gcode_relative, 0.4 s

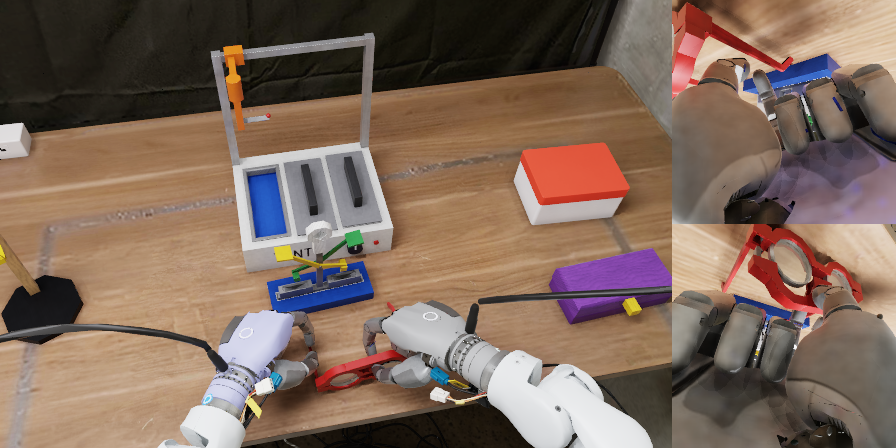R 398 -39 60, 10 35 -93, -99 4 -9, 10, tips -58 -151 226, -55 -168 227, -30 -142 132, -9 -145 128, 10 -152 121. L 446 40 40, 13 -47 -87, 99 1 14, 6, tips -50 164 210, -50 180 213, -24 158 120, -4 160 116, 15 165 107. Camera 37 98 885, 59 -13 -79, -22 -98 0

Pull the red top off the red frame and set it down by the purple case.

T1 G91 G1 X1.1 Y-1.0 Z12.9 A0.0 B0.0 C0.0 S0.0
T2 G91 G1 X-0.7 Y-0.2 Z-1.3 A0.0 B0.0 C0.0 S7.1
